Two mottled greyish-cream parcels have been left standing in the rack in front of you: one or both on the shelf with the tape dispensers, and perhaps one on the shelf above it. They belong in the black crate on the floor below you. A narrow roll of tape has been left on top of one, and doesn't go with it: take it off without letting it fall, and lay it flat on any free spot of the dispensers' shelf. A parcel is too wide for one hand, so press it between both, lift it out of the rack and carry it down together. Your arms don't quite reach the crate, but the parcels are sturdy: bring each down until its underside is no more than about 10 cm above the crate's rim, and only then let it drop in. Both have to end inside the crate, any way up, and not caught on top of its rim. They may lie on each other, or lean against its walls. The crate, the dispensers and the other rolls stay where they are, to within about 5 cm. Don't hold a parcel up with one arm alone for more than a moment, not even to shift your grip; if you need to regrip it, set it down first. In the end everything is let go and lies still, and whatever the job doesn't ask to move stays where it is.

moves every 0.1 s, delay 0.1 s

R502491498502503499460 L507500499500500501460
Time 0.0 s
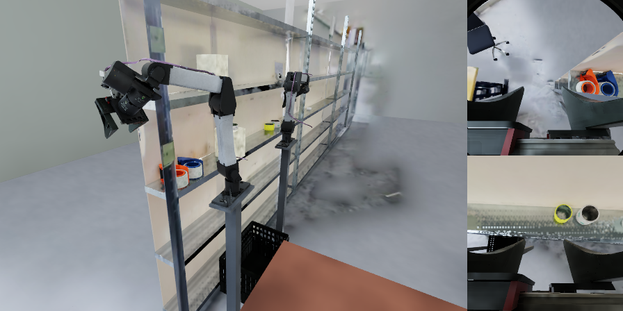C521 R595575727426556536546504589087 L402553447425555537546502589087

R504483497503506498460 L514500498500501502460
R508465492506513497460 L528498496499501504460
R511448488510518495460 L540491497498502509460
R512430484513523494460 L551486501496503513460
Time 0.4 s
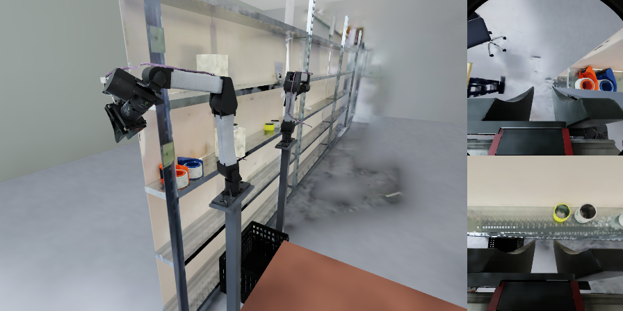C521 R597570725431556545554500584021 L409558444426556536543499590020

R512420482514525493481 L557485506495505516480
R507416479514526495500 L557487513493505517500
R502418477513526496500 L553489518490505519500
R493422474511525498500 L548489529487506519500
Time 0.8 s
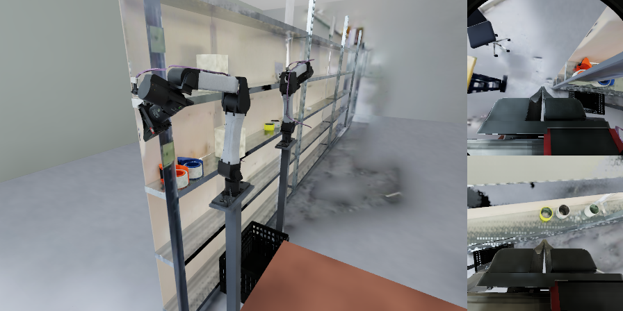C521 R600545719450552569572481566000 L430557445420550534542505591000

R485424472510523500500 L544489537485506518500
R470434470507518503500 L538492544483508515500
R457444469504513507500 L533495547483509512500
R444464468497504511500 L529499548484511506500
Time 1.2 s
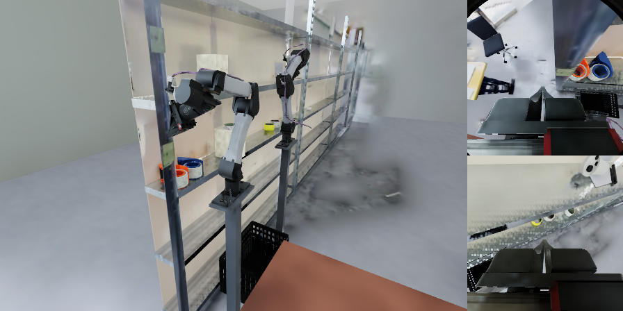C521 R592522711463544582581472552000 L445557459417545532545521587000

R440479469492498513500 L527502548485512500500
R442492471489494512500 L524503544488513492500
R448496473488494510500 L524503541491512485500
R453495476491494508500 L522499533495508481500
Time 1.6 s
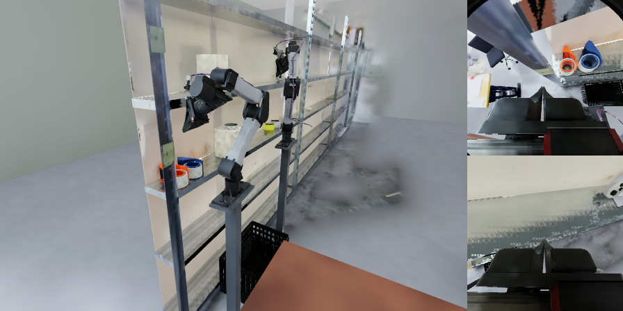C521 R570518701446546571573484566000 L452557475423551538558530576000

R455490478495494508500 L520494526498503480500
R456487476497494509500 L519491524500500481500
R456486474498493510500 L518491524502498481500
R456485470499493511500 L518490525503497483500
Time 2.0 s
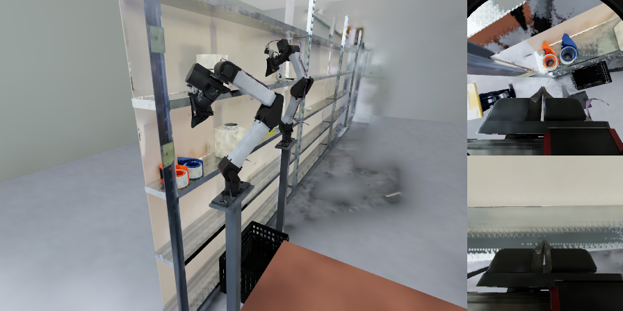C521 R550516691429546553556492582000 L458556487441566547574520564000

R457486467499493511500 L518488525503495485500
R460485461500494512500 L519485526504495487500
R462483459501495513500 L519482527504495489500
R466482456501496513500 L519479528505495491500
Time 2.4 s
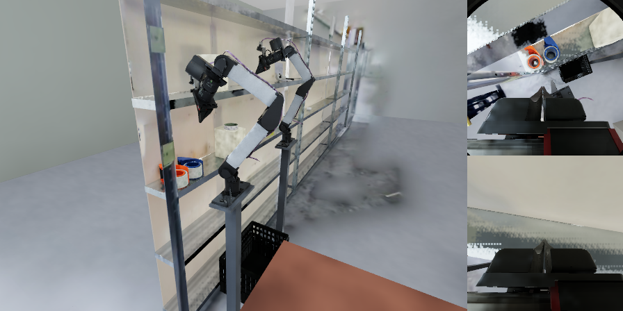C521 R529512672412536531533497594000 L465553499459574554582505556000

R469482455502497513500 L520477528506495493500
R472482453503498513500 L520472527508494495500
R473484452503499512500 L520468527510495498500
R476486449503500511500 L519463528513495500500
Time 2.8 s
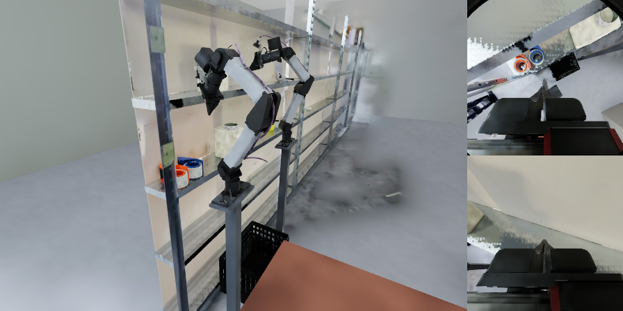C521 R519507653404523518518498598000 L473547509468574559586497551000

R479487448503500511500 L519459528515496502500
R482489445504501510500 L515452527519495505500
R487488445504501509500 L511448527522494507500
R490489444505501509500 L504444526524493509500
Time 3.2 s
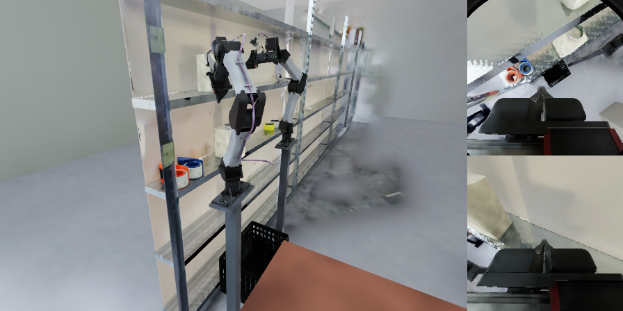C521 R508503626401509507507498600000 L483533523473562574591492541000

R491491442505501508500 L499442524525492510500
R494492441506500508500 L493442524525490512500
R495494439506500508500 L490443524524489513500
R498493445506500507500 L487448520521488513500
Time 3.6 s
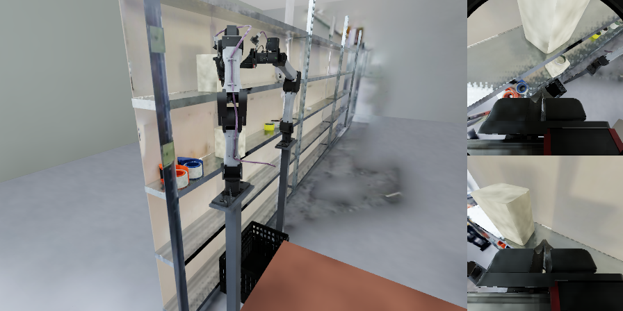C521 R504500601400498501501497600000 L485516534467536587592491539000

R500494451506501506500 L486453516519488513500
R502491461504501506500 L487460510515489512500
R504487469502501506500 L488467507511490512500
R505486481501501505500 L490475503507491510500
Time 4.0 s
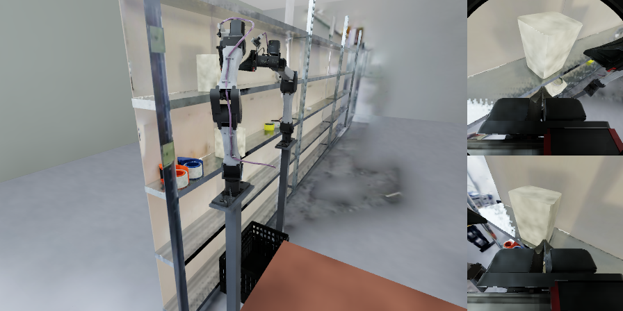C521 R502503582400493498498490600000 L484504544457516589589493544000

R505486488500501504500 L491480500505493508500
R505486497499502503500 L493487497503495505500
R505486501498502503500 L494490495503496503500
R505486504497502502500 L496491493503497502500
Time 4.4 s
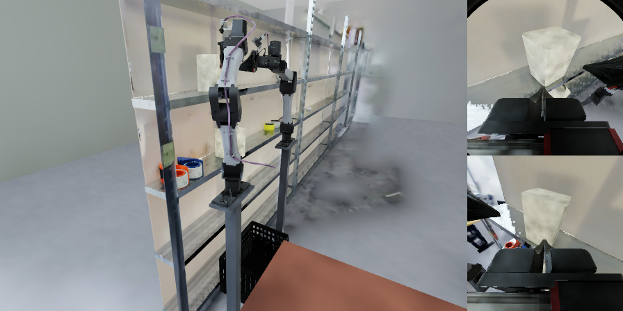C521 R503502578401490497498488599000 L483501545452511587588497548000

R505487505497501502500 L497492494503498502500
R504488504496501502500 L497493494
R504488504497501501500 L497494494
R504489504497501501500 L498496494
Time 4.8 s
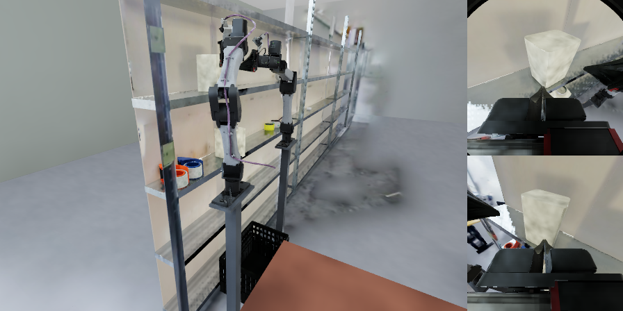C521 R503501578401489498499489599000 L482500545451509587587497549000

R503492503 L499496495
L499498497
hold
hold
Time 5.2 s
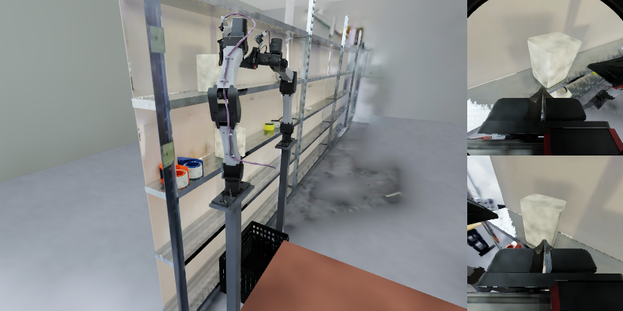C521 R504499579401489499500491600000 L482498544451508587587497550000

hold
hold
hold
hold
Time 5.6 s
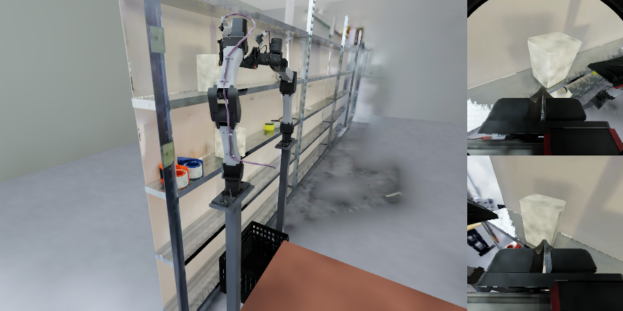C521 R504499579401489499500490600000 L482499544451508587587497550000

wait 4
R499501510499495499500 L496501508500497500500
R499502520498489497500 L492503515500493500500
R491499533495483496500 L484506524499489501500
R483492545490480496500 L475508528498486501500
R467489536489483498500 L469509529498486501500
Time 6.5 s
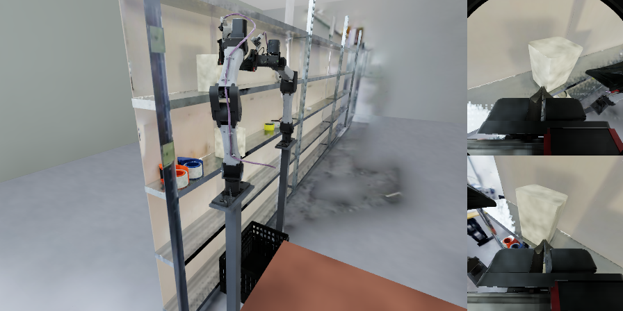C521 R501502586400496491492485599000 L480498548446505584584495555000

R455495518491486500500 L468509529497488501500
R453502502495488499500 L470505520499492501500
R456507497498490499500 L475501514499496501500
R469504497498492499500 L483499510
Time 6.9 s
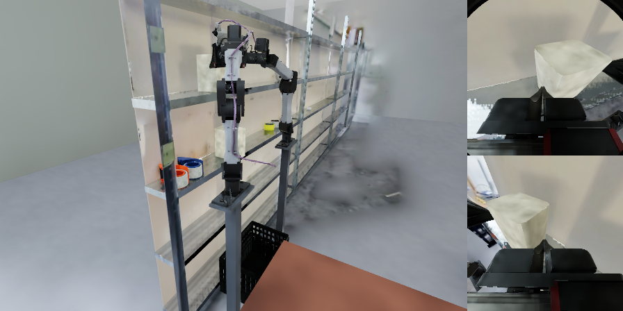C521 R485501596401497483484493598000 L468501558433507574574497567000

R480497501497494501500 L488499509
R490493502497496501500 L494496506
R496494502497497501500 L498494503
R498496502498498501500 L500493501
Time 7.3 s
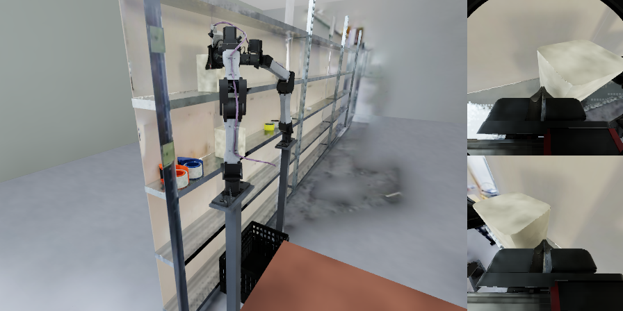C521 R480501596402496479480494598000 L465503560434508574574499567000

R497499503 L499493500
R497499503 L499493500
R497499504 L499493500
R498499503 L499493500
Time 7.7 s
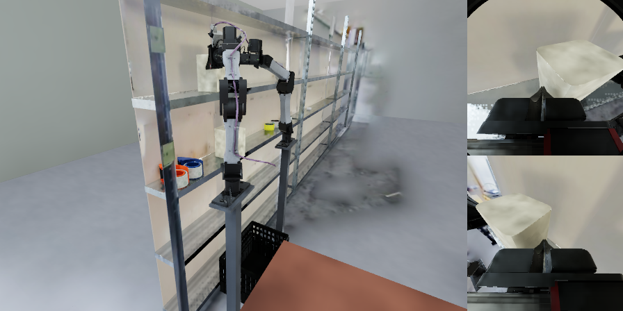C521 R480500596402496478479494598000 L465502560434508575575499566000

R499499502 L499496500
R498500497 L501499504
R497501494 L502500507
R496501491 L503500510
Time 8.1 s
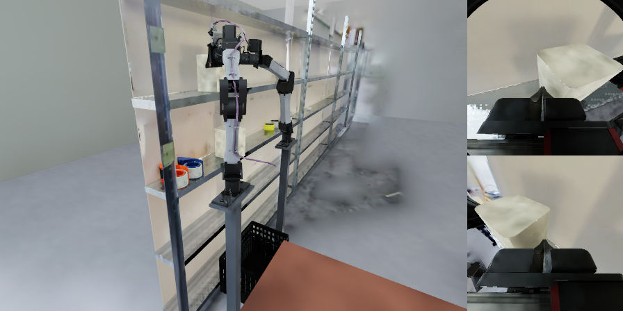C521 R479500596402496478478495598000 L465501561434507575575498566000

R495500488 L505500511
R497503482500498499500 L508504514500502499500
R500507477500495498500 L512508516499505499500
R503515466501490497500 L520514524498509498500
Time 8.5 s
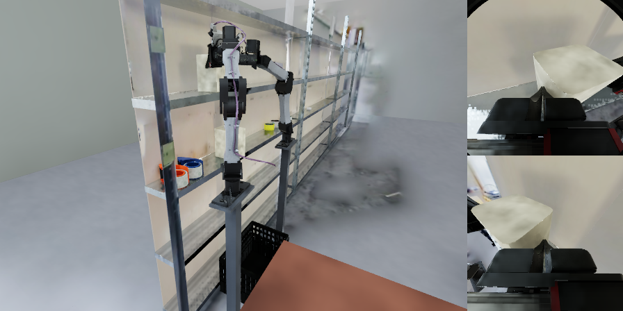C521 R477501594402496479479495598000 L465501563434507575575498566000

R504523454502486495500 L527520533496513497500
R504523455502486495500 L526520531496513497500
R504522456502486495500 L525519530496513497500
R504522456502486495500 L525519529496513497500
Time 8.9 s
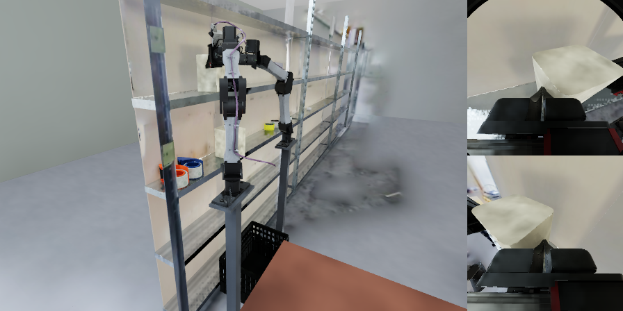C521 R477501594402496479479495598000 L465501564434507574574499567000

R504522456502486495500 L526519528496513497500
R504522456502486495500 L526518528497513497500
R505522456502486495500 L526518528496513497500
R505522456502486495500 L526519529496513497500
R505522456502486495500 L526519529496513496500
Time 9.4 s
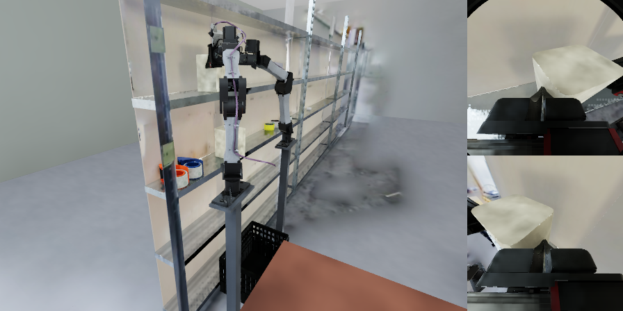C521 R477501594402496479480495598000 L465501564433507574574499567000

R505522456502486495500 L526519528496513496500
R505522456502486495500 L526518528497514496500
R505522456502486495500 L526518528497514496500
R505522456502486495500 L526519529496514496500
R506518455501486496500 L527516529497514497500
R505514453501486496500 L528512529497514497500
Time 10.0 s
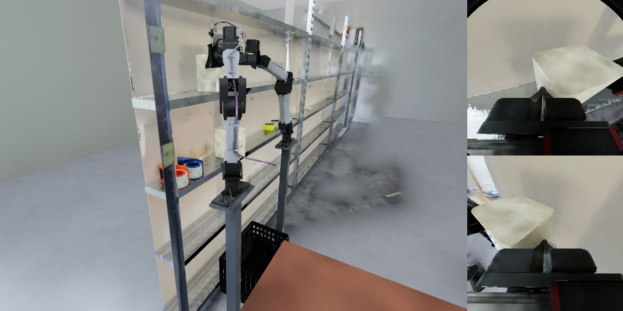C521 R476501594402496480480495598000 L464501564433507574574499567000

R509506450501486497500 L532505528498514497500
R514498448500485499500 L537499527500515497500
R527490445499485502500 L549492524502517498500
R538485443499484503500 L559488523503519498500
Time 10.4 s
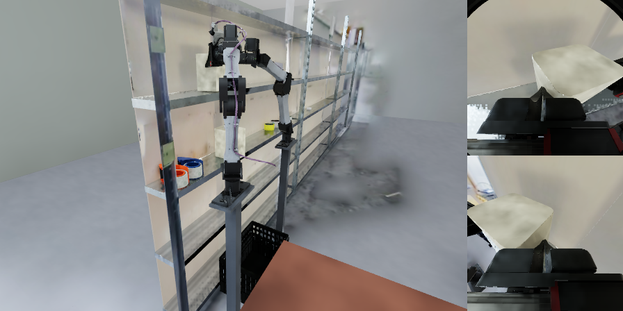C521 R477499594401497484484494599000 L466498563431507572572501569000

R547490440501485503500 L568494523501520499500
R551497439503485502500 L573501524500521499500
R547504440504486501500 L570506524499520499500
R545512439505486500500 L570512524497520500500
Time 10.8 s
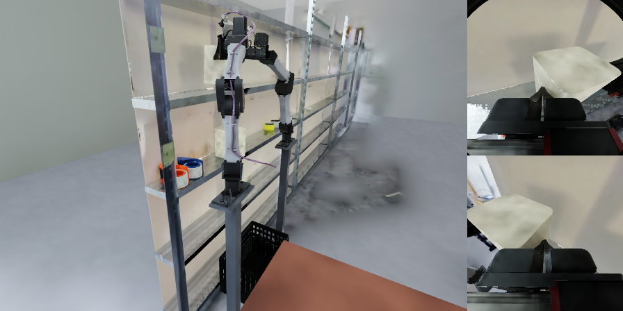C521 R490491589401491487488494599000 L478491559435501576576500565000

R544518437506487500500 L572516523496519500500
R546521435507487499500 L575518522496520501500
R532522438507485499500 L563518526496519500500
R520523442507484499500 L553520529496518500500
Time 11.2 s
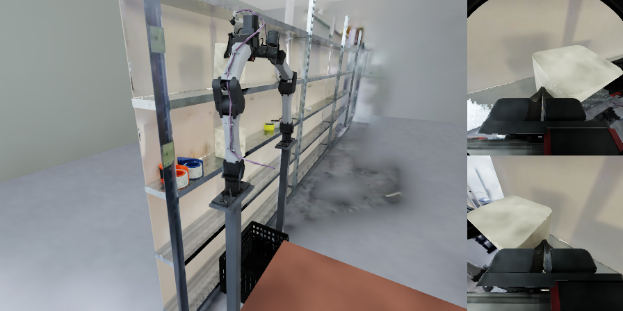C521 R503490586401490492493494600000 L490490556438500579579501562000

R523527439507484498500 L557525526496518500500
R534530436507485498500 L569529522495519499500
R530527437506484499500 L564527523496520499500
R531529437506484499500 L566529522496520498500
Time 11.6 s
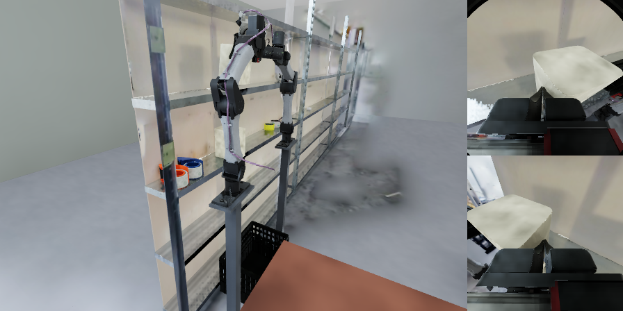C521 R510492583401490496497494600000 L496491554440500580580502560000

R523527439507483499500 L560528524496519498500
R526535439506484498500 L562538521496519496500
R526544438504484498500 L562548518495519493500
R520540440504483498500 L557543520496519494500
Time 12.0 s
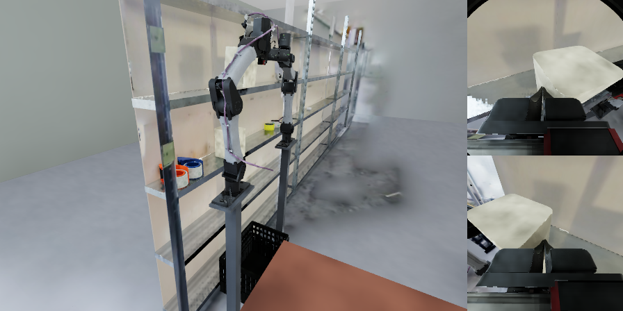C521 R516496580400492499500494600000 L500495552441502580580504559000

R522540442504483498500 L558545518497519492500
R517531446502482499500 L555538520497519492500
R517540447501482499500 L554547519497518491500
R514547450499481498500 L551555518497518489500
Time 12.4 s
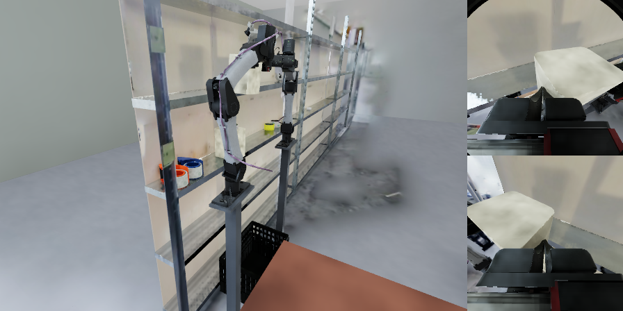C521 R521504578400495502503493600000 L504502550441504581581503559000

R512540451500481499500 L550548519497518490500
R512540452498481498500 L549549517498517489500
R511531453497480499500 L548541517498517489500
R511539454497480498500 L547549516498517488500
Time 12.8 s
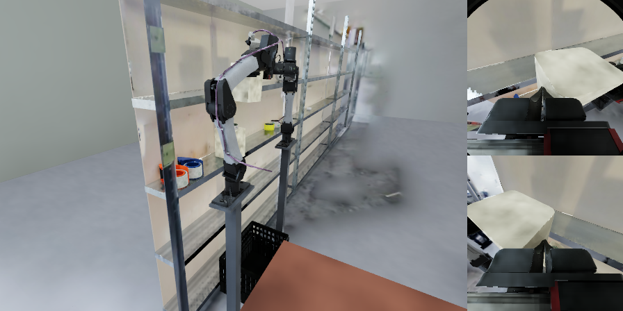C521 R523515577400498504504493600000 L505513549441506581581503559000

R511545456496480498500 L545555515498516487500
R511553456495479497500 L544563514498516486500
R510541457495480498500 L543551514498516487500
R510540458494479498500 L542551514499515486500
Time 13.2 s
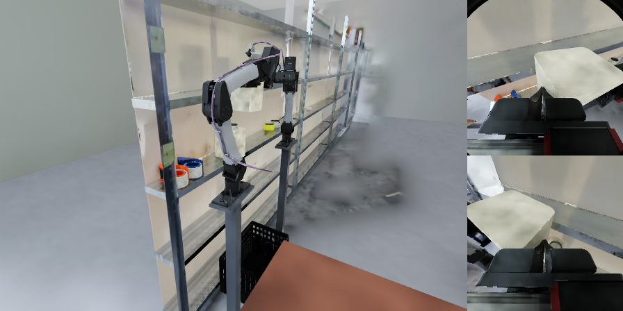C521 R524526576400500504504494600000 L506524549441508580581503559000

R511543459494479498500 L541554513499515485500
R511551460494478497500 L540562512499514485500
R511540459495478497500 L539550512499514486500
R511538459494478497500 L538549511499514485500
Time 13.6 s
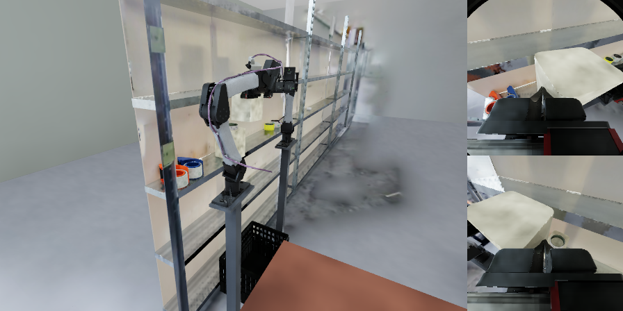C521 R524538577400501505505495600000 L507536549441510580580501559000

R511540460492478497500 L537551510500514484500
R511547460492478497500 L537559510500513484500
R511537459492477497500 L537549509499513485500
R512536459492477496500 L536548508500513484500
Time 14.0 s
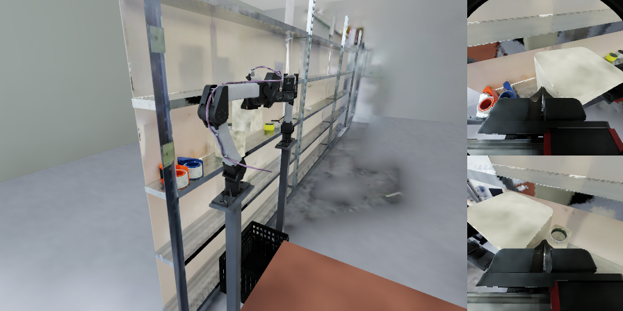C521 R524550578400502505505496600000 L508549549440511579580501560000

R512538459491478496500 L536551508500513484500
R512546458490477496500 L535558507500512484500
R512536457491478496500 L533547506499512485500
R513537457492478496500 L533546506499512485500
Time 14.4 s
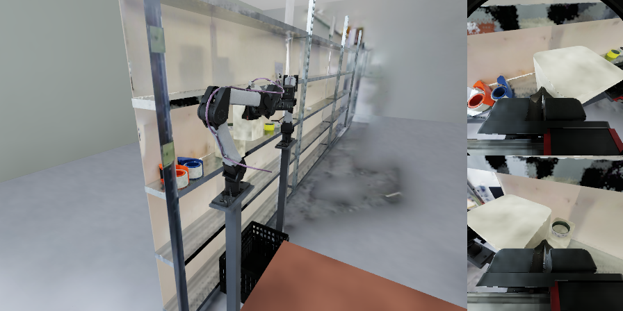C521 R525564578400503505505499600000 L509563550441513579580499560000

R513540457490478495500 L533548506501511484500
R514547457490478495500 L533555506501511483500
R514537456491478495500 L532544505500511484500
R515536455490478495500 L532542504500511484500
